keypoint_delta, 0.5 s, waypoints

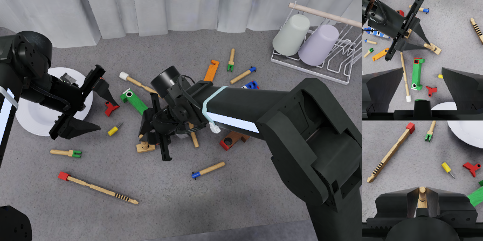R -94 658 224, -62 77 -13, -20 0 98, 12. L -163 552 239, 52 85 3, -62 40 -68, 65. Camera 756, 1 92 38, 100 -1 0

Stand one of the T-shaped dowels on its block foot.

R500504501498500513502500490 L500500500497502497502498503
